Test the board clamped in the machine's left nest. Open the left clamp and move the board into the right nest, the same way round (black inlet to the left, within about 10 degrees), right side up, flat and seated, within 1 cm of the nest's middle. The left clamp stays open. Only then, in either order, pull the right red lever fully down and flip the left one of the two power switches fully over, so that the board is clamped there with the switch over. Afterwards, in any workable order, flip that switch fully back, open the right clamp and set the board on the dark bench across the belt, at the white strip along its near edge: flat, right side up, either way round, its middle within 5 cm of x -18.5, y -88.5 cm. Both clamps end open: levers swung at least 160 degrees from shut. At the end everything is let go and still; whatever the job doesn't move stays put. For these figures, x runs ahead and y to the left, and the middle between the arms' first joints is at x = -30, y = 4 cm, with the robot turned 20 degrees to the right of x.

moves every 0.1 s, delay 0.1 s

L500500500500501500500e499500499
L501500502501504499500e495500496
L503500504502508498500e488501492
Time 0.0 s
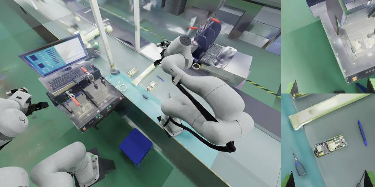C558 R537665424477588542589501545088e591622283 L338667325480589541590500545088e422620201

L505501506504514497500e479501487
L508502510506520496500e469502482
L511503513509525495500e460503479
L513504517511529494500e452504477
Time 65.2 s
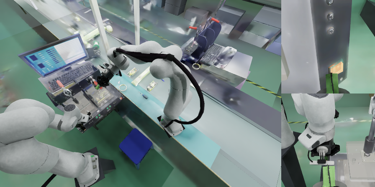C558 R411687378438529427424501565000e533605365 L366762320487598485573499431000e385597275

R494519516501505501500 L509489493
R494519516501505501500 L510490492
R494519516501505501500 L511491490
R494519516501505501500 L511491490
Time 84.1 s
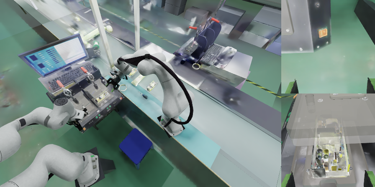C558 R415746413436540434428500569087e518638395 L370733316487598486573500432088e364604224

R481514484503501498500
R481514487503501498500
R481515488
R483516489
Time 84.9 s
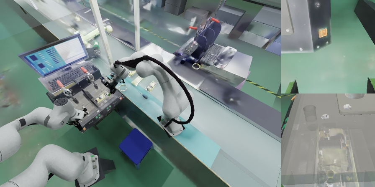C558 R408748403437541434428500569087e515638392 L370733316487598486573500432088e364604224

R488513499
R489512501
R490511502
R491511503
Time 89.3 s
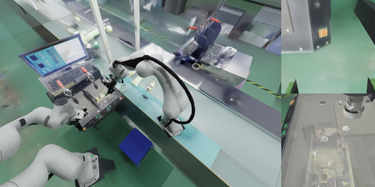C558 R405745402436542436429500570061e515635390 L370733316487598486573500432088e364604224

hold
hold
hold
hold
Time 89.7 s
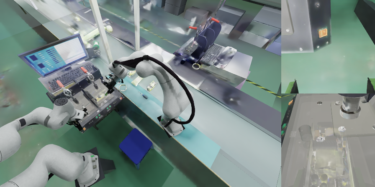C558 R405745402436542436429500570061e515636391 L370733316487598486573500432088e364604224

hold
R511498509
R521494519
R531491528
R537488534
R540485536
R530486525
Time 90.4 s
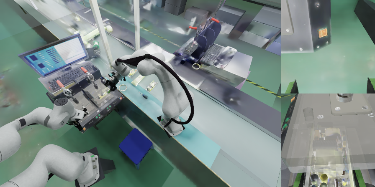C558 R414744412436541435429500570061e519636394 L370733316487598486573500432088e364604224

R531486521501502499490
R533486518501504498490
R539487519501505498490
R536488513501504498490
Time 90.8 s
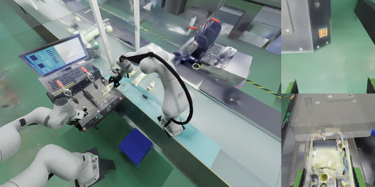C558 R421741420434541437431499573061e523634396 L370733316487598486573500432088e364604224

R541487512501506498490
R544486511501508498490
R548486512501509498490
R540486508501508499490
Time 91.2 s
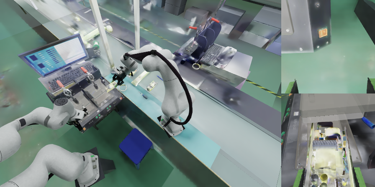C558 R429740426431541440434500576061e528630396 L370733316487598486573500432088e364604224

R541485509500511499490
R542484509500513500490
R545484511500515500490
R538486508500513500490
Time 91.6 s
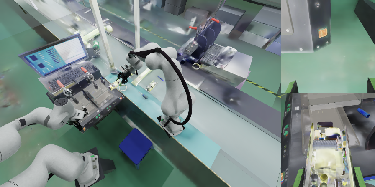C558 R442738431427542446441500581061e534625395 L370733316487598486573500432088e364604224

R539485509500514500490
R540485510501516500490
R544485512501517500490
R538487509501515499490
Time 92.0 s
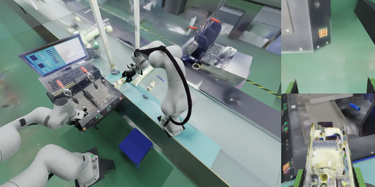C558 R452736435421541454450500587061e539620394 L370733316487598486573500432088e364604224

R540487510501515499490
R541487511501516499490
R545487513501517499490
R538488510501514500490
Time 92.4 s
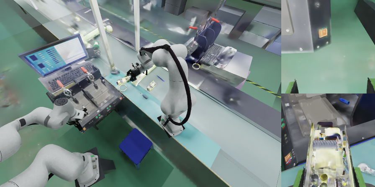C558 R462734439417541462458501591061e544616391 L370733316487598486573500432088e364604224

R540488510501515500490
R541488511501515500490
R545488512501516500490
R538489509501514500490
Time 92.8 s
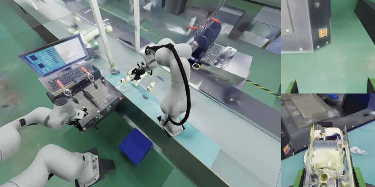C558 R473733443414542471468501595061e548613390 L370733316487598486573500432088e364604224

R539488510501515500490
R541488510501515500490
R545488511501516500490
R538489508501514500490
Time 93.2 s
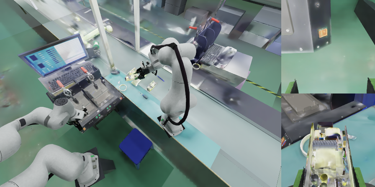C558 R485733448412542481479501598061e553611388 L370733316487598486573500432088e364604224

R539489509501514501490
R540489509501514501490
R545489511501515501490
R537489508501514501490
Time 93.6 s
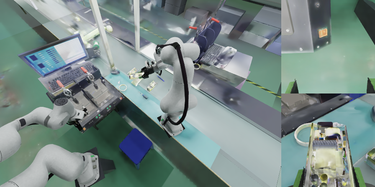C558 R495733451411543488487501599061e556610387 L370733316487598486573500432088e364604224

R539489508501514502490
R540489508501514502490
R544489509501515502490
R536489507501513502490
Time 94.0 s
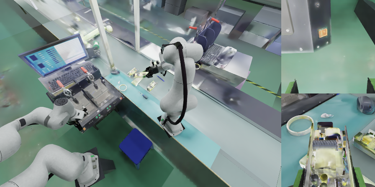C558 R508733456410543498498501600061e560609386 L370733316487598486573500432088e364604224

R538489507502513502490
R539489508502513502490
R544490510502515502490
R536489507501513502490
